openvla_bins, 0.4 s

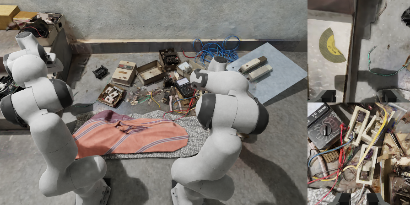R 330 -59 1181, -3 57 82, 98 18 -9, 17. L -636 -166 1132, -3 57 82, 99 -11 11, 54. Camera 1141, 3 -56 -83

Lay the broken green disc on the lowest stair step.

done
